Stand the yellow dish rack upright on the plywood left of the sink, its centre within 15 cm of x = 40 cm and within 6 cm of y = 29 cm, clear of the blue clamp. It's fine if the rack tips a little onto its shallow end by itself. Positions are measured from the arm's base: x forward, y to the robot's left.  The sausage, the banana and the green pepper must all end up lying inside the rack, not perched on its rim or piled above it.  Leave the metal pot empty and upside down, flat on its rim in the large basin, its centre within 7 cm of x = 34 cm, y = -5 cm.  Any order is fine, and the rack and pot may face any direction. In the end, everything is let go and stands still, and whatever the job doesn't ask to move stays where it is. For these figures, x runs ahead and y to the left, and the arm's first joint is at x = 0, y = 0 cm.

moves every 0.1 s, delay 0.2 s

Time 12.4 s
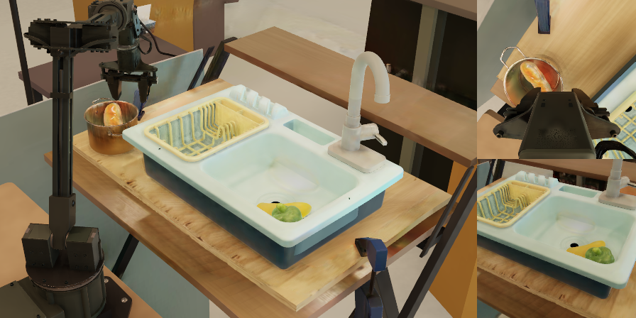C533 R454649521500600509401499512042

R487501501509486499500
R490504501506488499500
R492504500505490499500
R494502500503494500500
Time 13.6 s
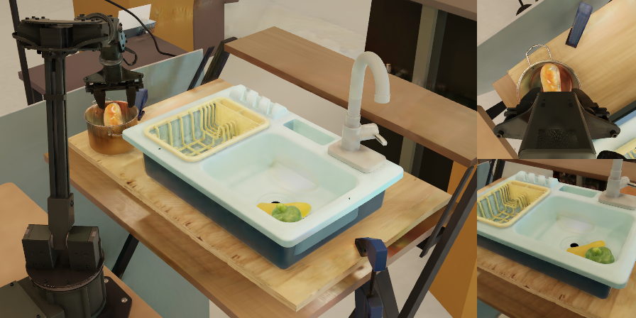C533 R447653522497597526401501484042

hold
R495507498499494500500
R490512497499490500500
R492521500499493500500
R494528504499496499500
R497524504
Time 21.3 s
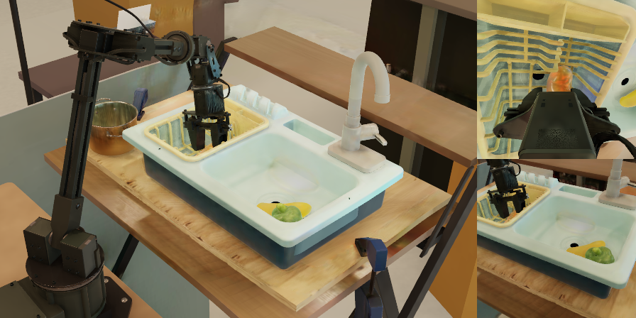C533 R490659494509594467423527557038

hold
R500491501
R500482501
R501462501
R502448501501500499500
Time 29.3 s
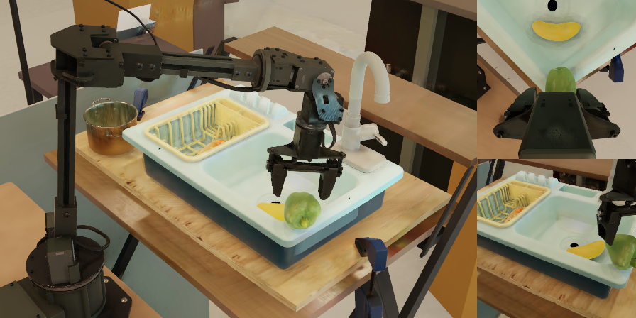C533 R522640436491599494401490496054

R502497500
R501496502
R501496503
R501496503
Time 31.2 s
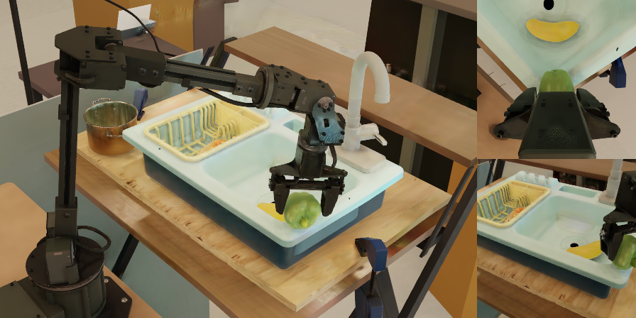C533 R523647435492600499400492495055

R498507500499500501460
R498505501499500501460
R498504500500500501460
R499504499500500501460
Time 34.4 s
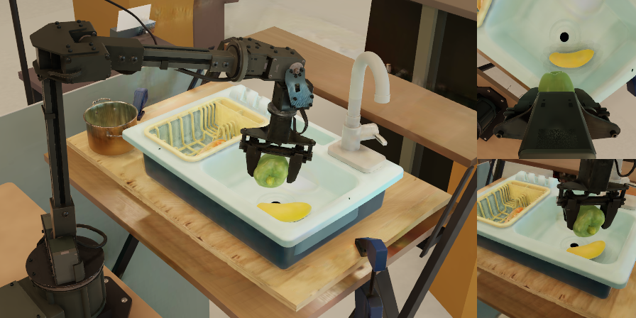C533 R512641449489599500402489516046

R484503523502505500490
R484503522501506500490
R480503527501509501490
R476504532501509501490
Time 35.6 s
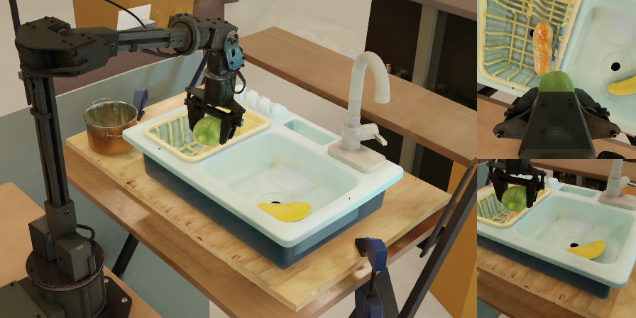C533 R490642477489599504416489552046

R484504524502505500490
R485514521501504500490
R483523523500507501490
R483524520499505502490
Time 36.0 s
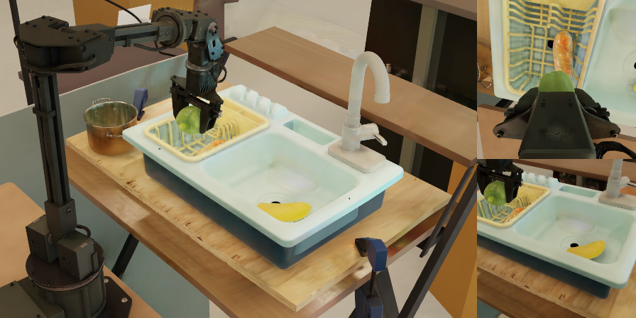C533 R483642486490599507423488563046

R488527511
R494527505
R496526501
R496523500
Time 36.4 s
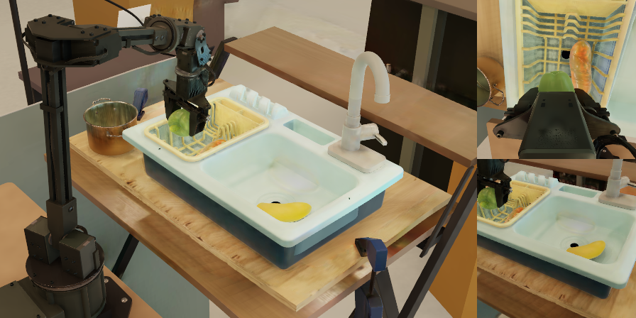C533 R479649494491599509427487567046

R496518500
R497515500
R497515500
R497514500
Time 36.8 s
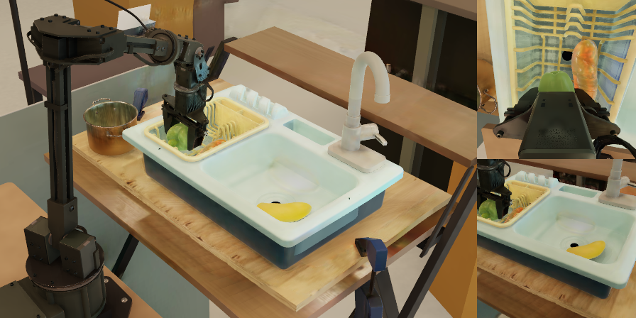C533 R479655494491599509427487567046

R498514500
R498512500
R499506500500500500514
R499501502501500500507
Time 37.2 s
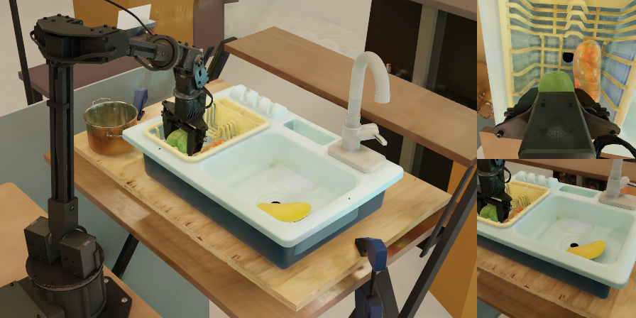C533 R478658494491599509427487567046

R500501501501500500505
R500502500
R500503501
R500504501
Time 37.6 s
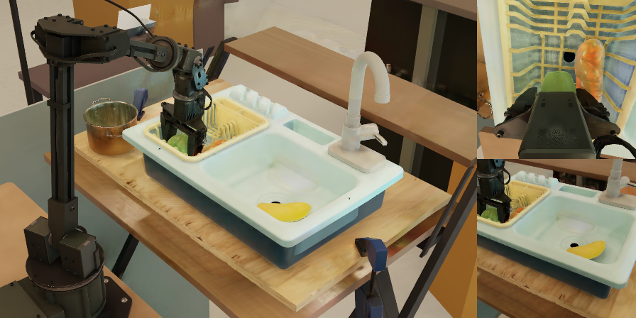C533 R478658494491599508427487567052

R500503500
R500502500
hold
hold
R500502500
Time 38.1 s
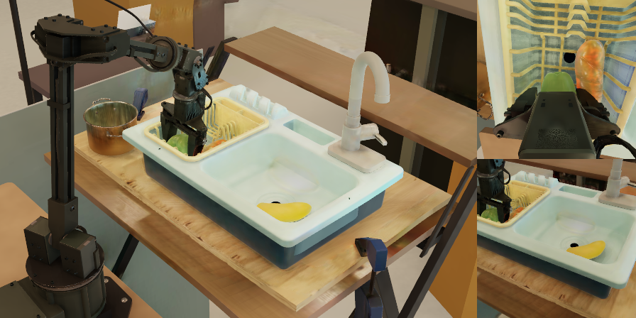C533 R478658495491599509427487567052

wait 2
R500490500
R501480500
R503465501501499499500
R504453501502498499500
R509461498503491498492
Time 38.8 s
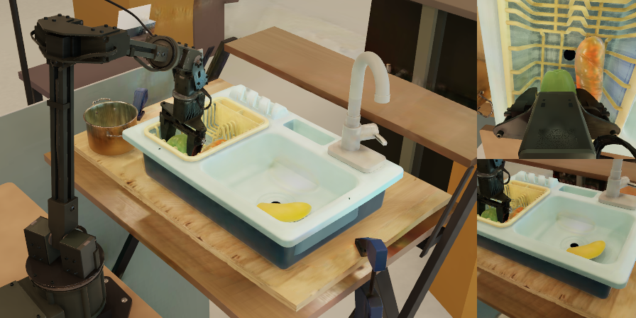C533 R478656494489599507427487567052

R512477492502484497492
R514490488500482497500
R514493488500482497500
R513495488500482498500
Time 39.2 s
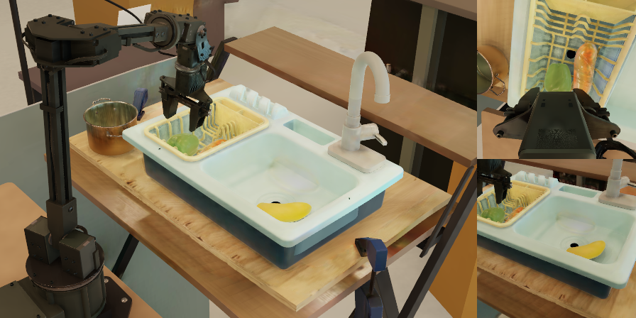C533 R480645493489599509417486554045

R514496488500482498500
R515496488500482497500
R514496487500482497500
R514497486499481497500
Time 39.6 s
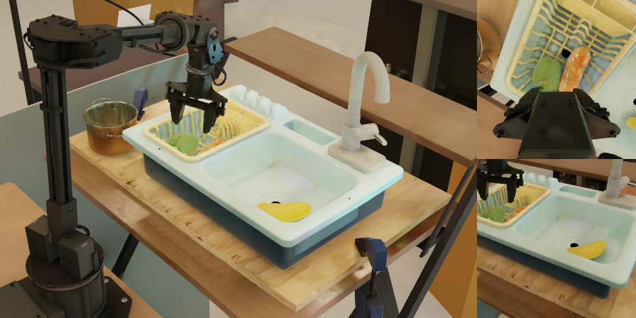C533 R484645490488599507405486528045

R514497486499481497500
R513498485499482498500
R513498485499482498500
R514498485499482497500
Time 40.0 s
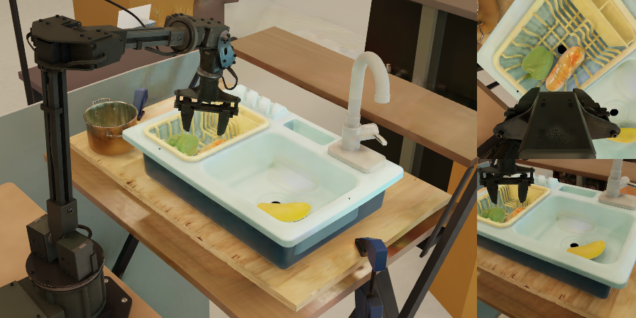C533 R488645486489599506401489500045

R514497486499482497500
R513497485499481497500
R513498485499481498500
R514498485498482498500
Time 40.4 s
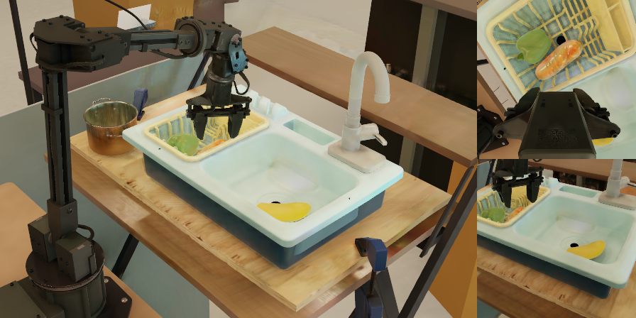C533 R493645482490599505404492472045

R514498485498482497500
R513499485499482498500
R513499486499482498500
R513498485498482497500
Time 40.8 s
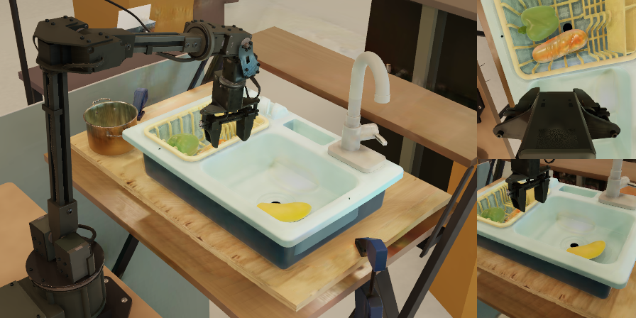C533 R498645478492600503416495446045

R514499486499482497500
R513499486499482498500
R514499486499482498500
R514500486499482498500
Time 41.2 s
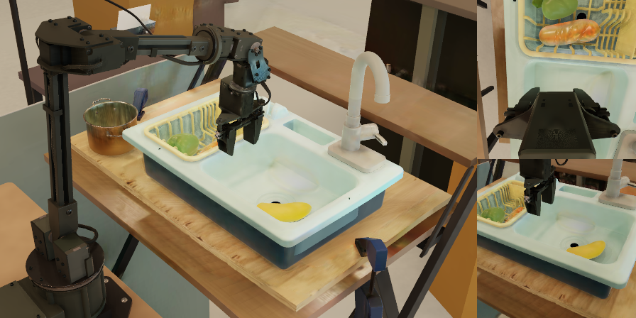C533 R502645473494600502435497424045

R514499485499482497500
R514499485499482497500
R514499486499482497500
R515500486499482497500
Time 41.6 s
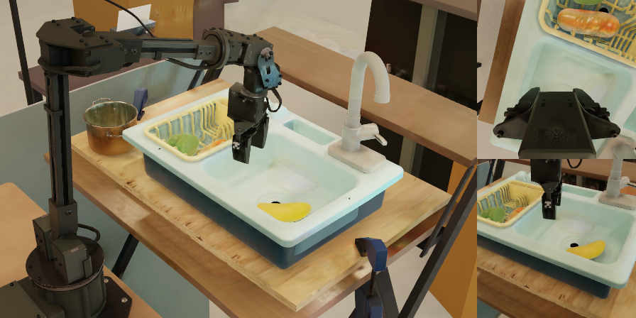C533 R506645469495600501459499409045

R515501486499481497500
R516503484499482497500
R516507483499482497500
R515511484499487498500
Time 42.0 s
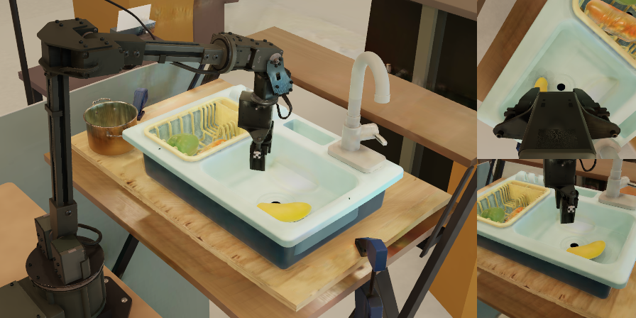C533 R511645464497600501486501401045

R512513485498492499500
R509514487498494500500
R507512489498495500500
R506509491498496500500
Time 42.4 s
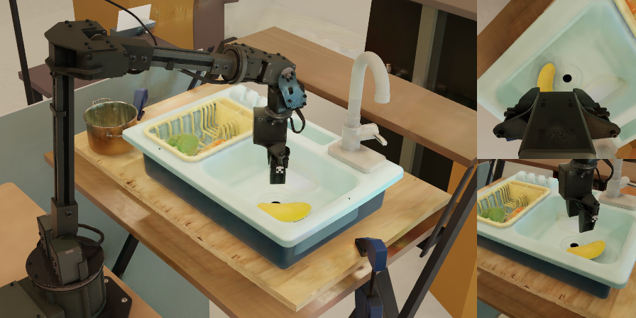C533 R516649460500600502504502400045

R504505493498498500500
R503506494
R504506494
R503508493
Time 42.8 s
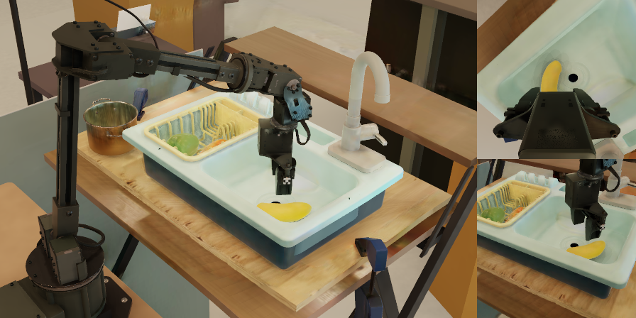C533 R518651458500600502508502400045

R503508493
R503508493
R502505495
R501502496
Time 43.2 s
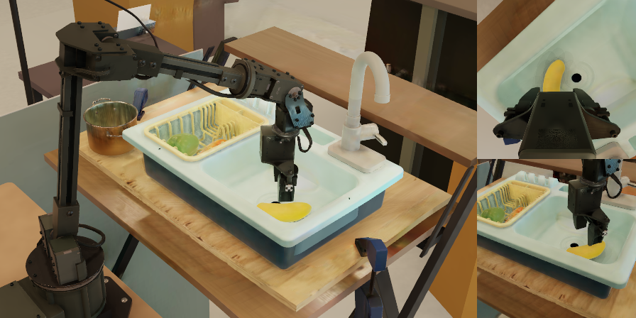C533 R518654457500600502508502400045

R501501497
R501501497
R501501497
R501501497
R501501497
R501501498
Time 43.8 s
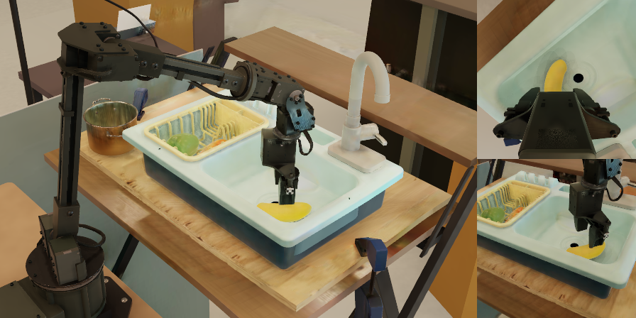C533 R519654456500600502508502400045

hold
hold
hold
hold
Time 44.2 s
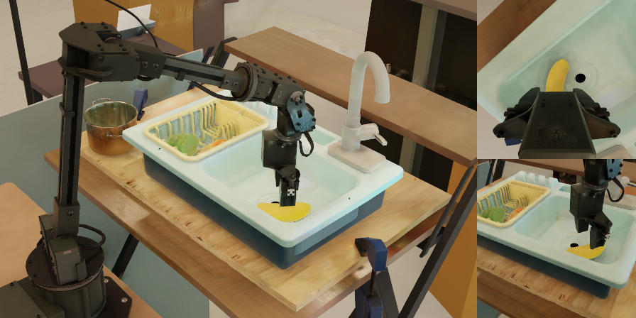C533 R519655456500600501508501400045

R500506500
R500511499500499500500
R499520499
R499524499
R498519500
R499512500
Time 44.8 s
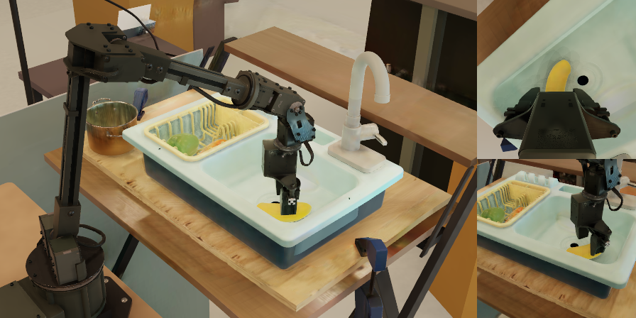C533 R519660456501600501509501400045

R500506500
R499504500
R499502500500500500460
R499500501500500500460
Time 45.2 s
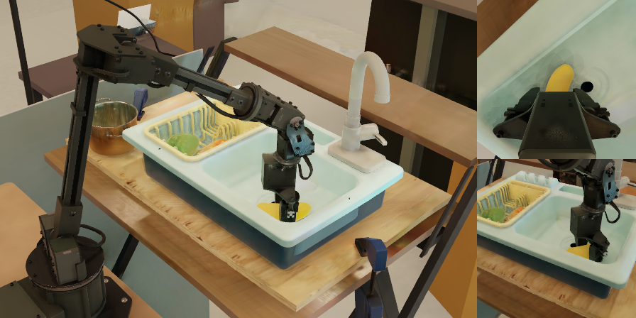C533 R519664456500600500509500400045

R500500500500500500470
R500500501500500500472
R499501501500500500472
R500500501500500500472
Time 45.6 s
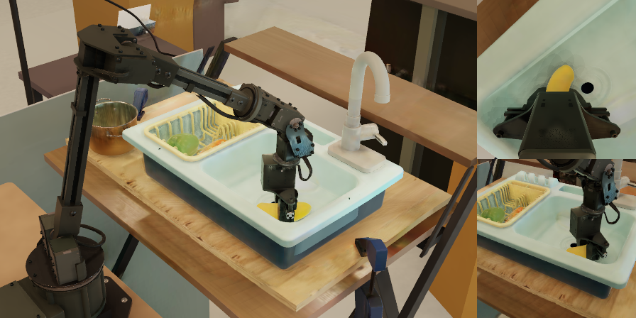C533 R519665455500600500509500400028

R501493500
R501487501
R502471502500500499490
R502458502500500499490
R504453503501500497490
R503457502
R501470500
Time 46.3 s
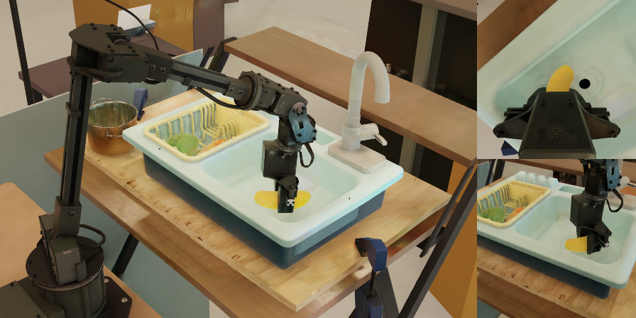C533 R519657455498600499510499400028

R501478500
R500487501
R500491501
R499493501
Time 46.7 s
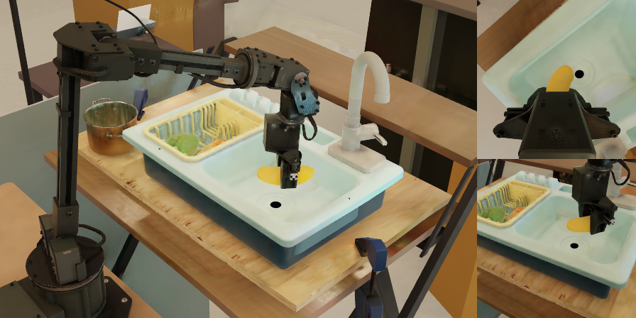C533 R519648455499600499510499400028

R500494500
R500493500
R500494500
R500495501
R500497500
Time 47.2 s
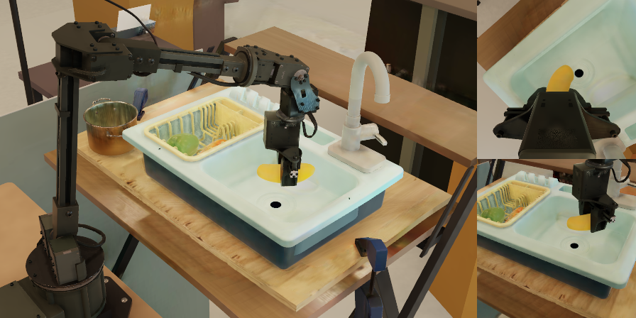C533 R519647455499600499510499400028

hold
hold
hold
hold
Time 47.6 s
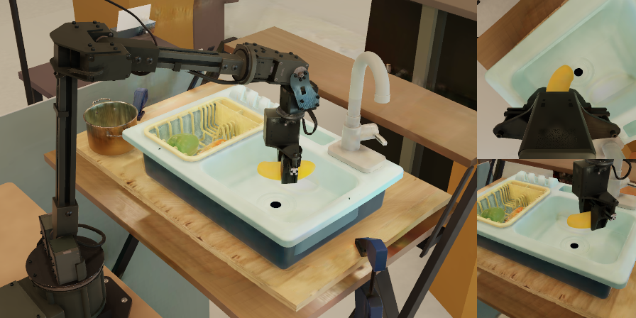C533 R519646455500600500510500400028

R495500509501504499490
R490500517502509497490
R484500526503512495490
R480500532503513494490
R483503524502507496490
R484502525502507495490
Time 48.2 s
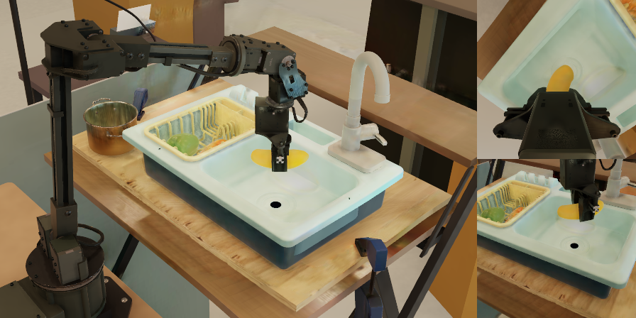C533 R516644462504600501492502400028

R482503529503513494490
R484502524503508495490
R482502525502507496490
R481502529503513494490
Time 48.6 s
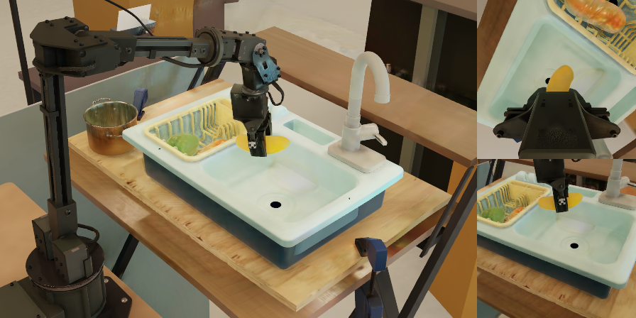C533 R510644472512599503477505403028

R484503524503508496490
R482503525502507496490
R481504529503513494490
R485504525503508495490
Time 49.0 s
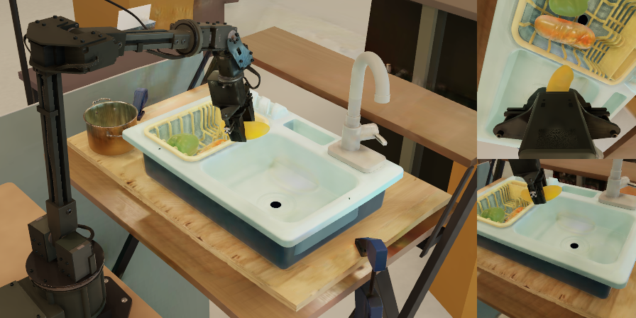C533 R504643481519598503461510408028

R482504527502506496490
R482504530503512495490
R485505525502508496490
R482509525501507497490
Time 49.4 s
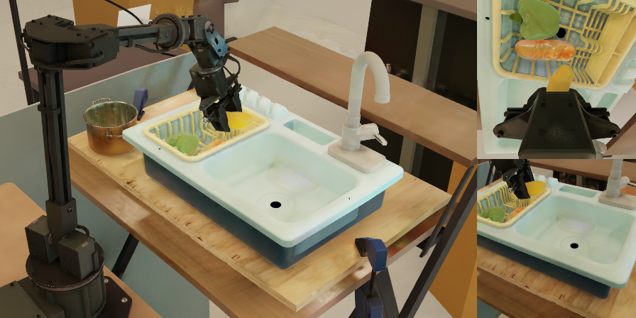C533 R498643489528596502446518418028

R481511528502512496490
R483511524501508497490
R486519515499502499490
R492523507499502499490
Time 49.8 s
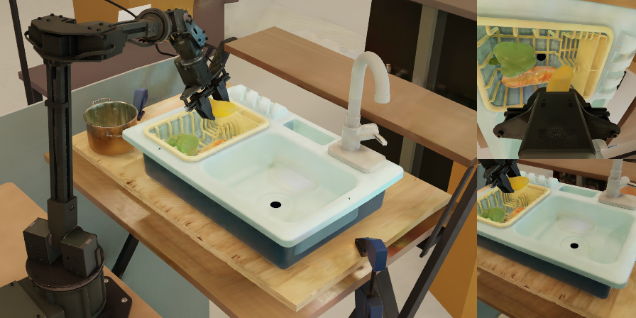C533 R492644500535594502435526428028

R495524505
R495522505
R496516503
R496514501
